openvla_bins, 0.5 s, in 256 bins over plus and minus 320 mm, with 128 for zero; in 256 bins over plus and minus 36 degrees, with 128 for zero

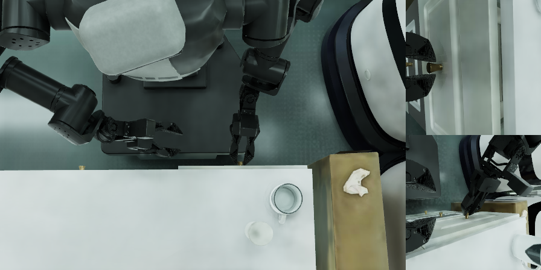R -70 20 1430, 74 15 65, -7 99 -15, 41. L 120 86 1562, -7 85 52, -100 -8 1, 19. Camera 1426, 0 -15 -99

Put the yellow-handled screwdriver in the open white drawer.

128 128 128 128 128 128 116 128 131 128 128 128 128 0
